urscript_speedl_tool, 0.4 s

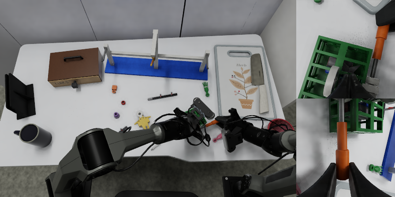R 246 805 247, -57 65 50, -28 -72 63, 14. L 142 788 236, 37 88 30, 63 1 -78, 0. Camera 844, -4 92 40, 100 4 0

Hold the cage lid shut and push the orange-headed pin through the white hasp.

speedl(in_tool([0.020, 0.000, 0.007, 0.00, 0.00, 0.00]), a=5) # right
rq_move(255) # right
speedl(in_tool([0.000, 0.000, 0.000, 0.00, 0.00, 0.00]), a=5) # left
rq_move(255) # left
